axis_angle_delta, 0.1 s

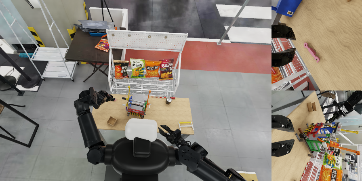R 267 -185 191, 69 59 -42, 65 -76 0, 22. L 583 243 86, 40 -33 -86, 69 73 4, 27. Camera -125 42 1408, 52 -1 -85, 2 -100 3

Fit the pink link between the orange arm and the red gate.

right position: 0.0 0.0 0.0; gripper: 2.2
left position: 0.4 -0.3 -1.5; rotation: -0.16 0.73 0.67 1.5; gripper: 2.7
